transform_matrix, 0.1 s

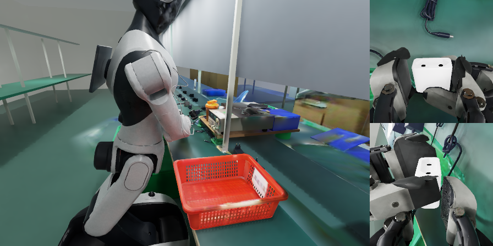R 244 394 66, 22 92 -32, 44 -39 -81, 25. L 266 398 80, 60 -36 -71, -8 -92 40, 44. Camera -16 -842 520, 21 92 -33, 98 -22 0
right matrix: 0.870 0.441 0.220 0.244 -0.037 -0.387 0.921 0.394 0.491 -0.810 -0.321 0.066; gripper: 0.025
left matrix: 0.794 -0.076 0.603 0.266 0.184 -0.915 -0.358 0.398 0.579 0.395 -0.713 0.080; gripper: 0.044

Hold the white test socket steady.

right matrix: 0.870 0.441 0.221 0.244 -0.039 -0.386 0.922 0.395 0.492 -0.810 -0.319 0.066; gripper: 0.000
left matrix: 0.795 -0.077 0.602 0.266 0.184 -0.915 -0.359 0.398 0.579 0.396 -0.713 0.080; gripper: 0.000
